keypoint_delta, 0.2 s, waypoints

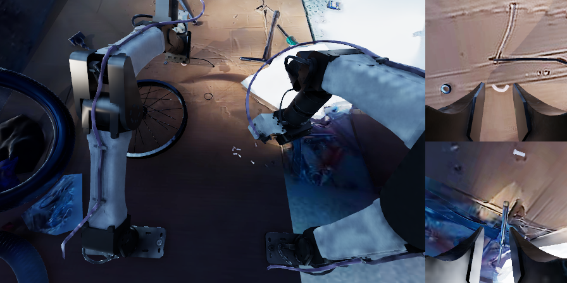R 209 505 233, -17 98 -13, -42 5 91, 32. L -123 536 567, 12 75 65, 98 0 -17, 35. Camera 559, -1 92 39, 100 1 0

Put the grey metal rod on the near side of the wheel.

R500511505494502514500498507 L495454493502500502493500502
